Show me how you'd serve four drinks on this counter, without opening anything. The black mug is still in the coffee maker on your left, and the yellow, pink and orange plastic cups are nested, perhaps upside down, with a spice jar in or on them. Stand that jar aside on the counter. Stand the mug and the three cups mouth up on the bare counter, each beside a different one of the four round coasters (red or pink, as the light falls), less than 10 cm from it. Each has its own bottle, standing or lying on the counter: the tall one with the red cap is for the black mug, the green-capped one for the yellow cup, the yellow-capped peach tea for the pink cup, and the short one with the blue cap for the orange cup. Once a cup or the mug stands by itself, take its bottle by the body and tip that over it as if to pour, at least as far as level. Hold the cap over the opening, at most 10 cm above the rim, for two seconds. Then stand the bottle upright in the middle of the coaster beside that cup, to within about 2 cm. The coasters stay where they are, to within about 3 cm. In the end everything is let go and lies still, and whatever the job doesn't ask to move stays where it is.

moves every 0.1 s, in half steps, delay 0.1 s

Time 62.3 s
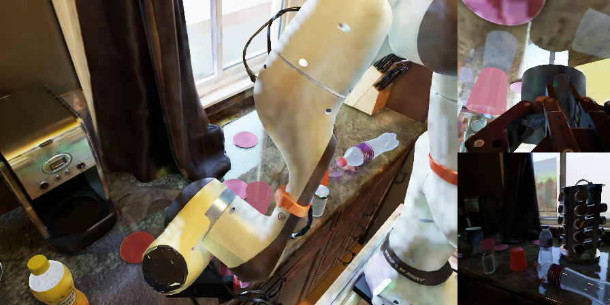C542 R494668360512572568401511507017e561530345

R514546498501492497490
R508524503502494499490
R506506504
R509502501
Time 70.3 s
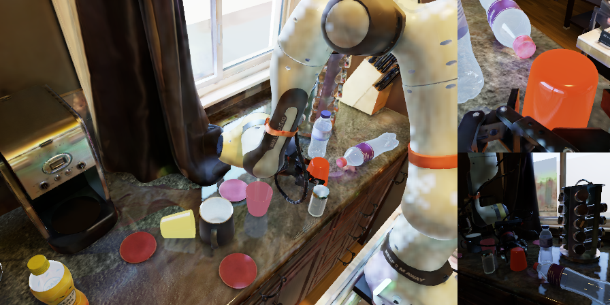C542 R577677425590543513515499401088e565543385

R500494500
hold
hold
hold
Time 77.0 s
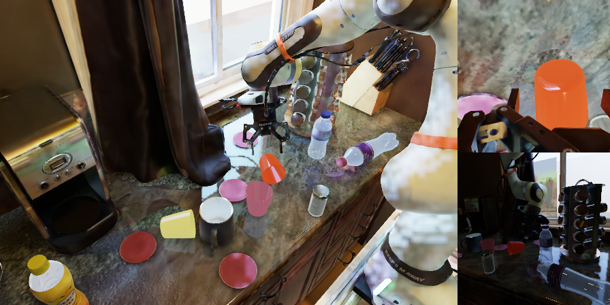C542 R535672440508589455599489496088e593541397

R512452471533610454500
R516466465534618456500
R519472462535622458500
R522474459534626462500
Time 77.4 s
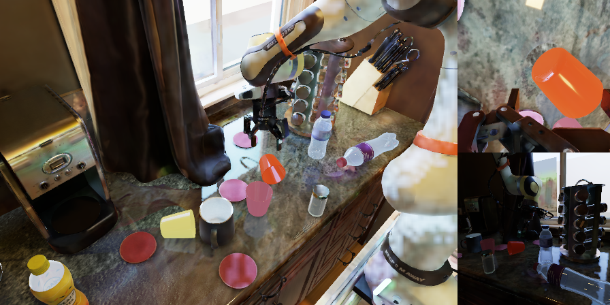C542 R534667439508593464577472443088e591534389

R522476459535626464500
R523476456533628469500
R523478456532628474500
R525478455532628478500
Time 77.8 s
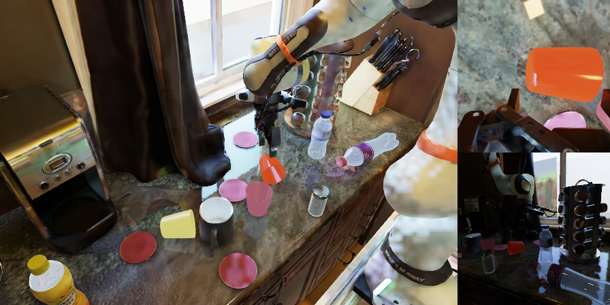C542 R534667435507597475522475406088e590529380

R527480454531628481500
R527480454529628486500
R527480454529628490500
R529480454528628495500
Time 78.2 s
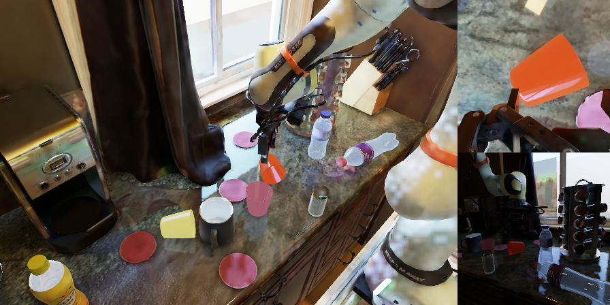C542 R535667431504599486458489410088e590525371

R530480453527628498500
R531480455524618501500
R531478459522606502500
R528478467517582504500
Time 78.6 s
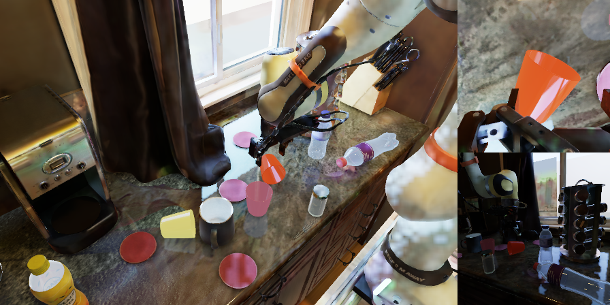C542 R536667426501600496413499450088e591522364

R525480472514564503500
R521482478510540503500
R519484484507524501500
R516484487504514500500
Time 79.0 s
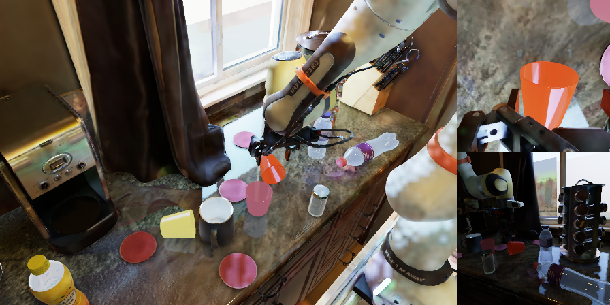C542 R537667424500600502403500478088e592520359

R517486489504510500500
R515486489504506500500
R515486489504506500500
R513486490
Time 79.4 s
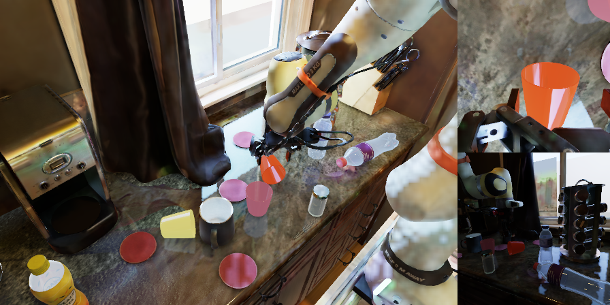C542 R538666423500600503402500481088e592520357

R510488492
R504492494
R501498497
hold
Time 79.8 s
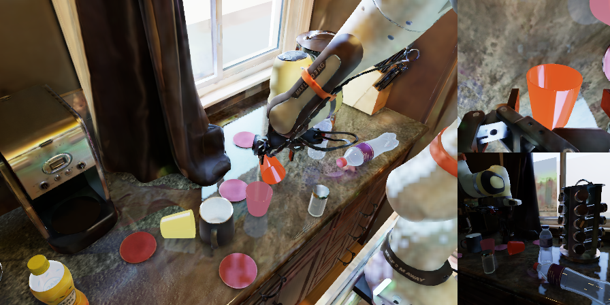C542 R540664422500600505401501483088e593519354

R496504502
R496504502
R496504502
R496504502
R496504502
R496504502
R496504502
R496504502
R497502503
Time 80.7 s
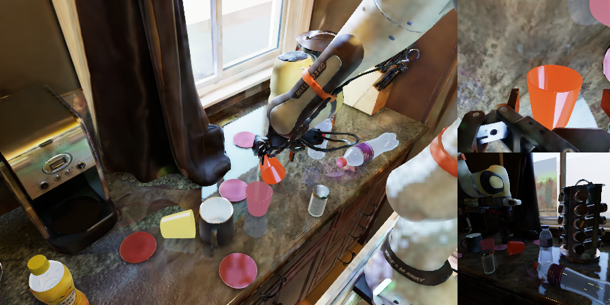C542 R540665422500600504401500483088e593519353

R497500503
R497498503
R499498503
hold
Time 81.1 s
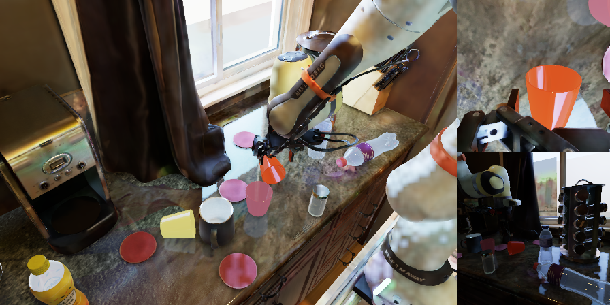C542 R539665422499600504401500483088e593519354

hold
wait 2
R501532502
R499564503498502501500
R500582504
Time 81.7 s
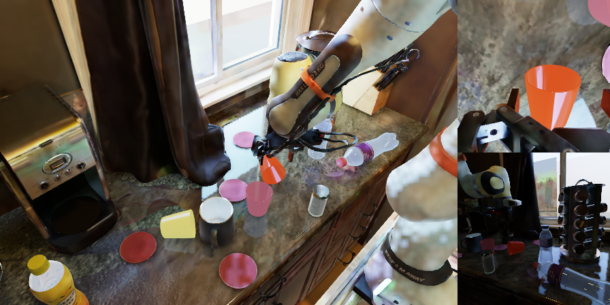C542 R539666422499600504401500483088e592520356

R500590506
R501572508
R499552509
R497528510
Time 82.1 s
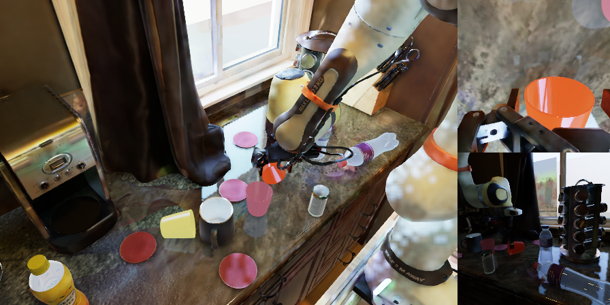C542 R539677421499600503401500484088e590523367

R497512510
R497502508
R498498505
R500498504
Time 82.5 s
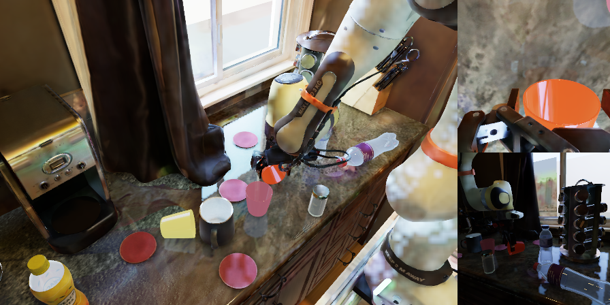C542 R539680422499600502401499484088e589525371

hold
hold
hold
hold
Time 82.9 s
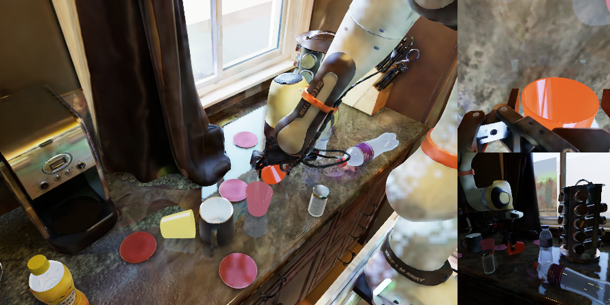C542 R538680422499600503401500484088e589525371

hold
hold
hold
hold
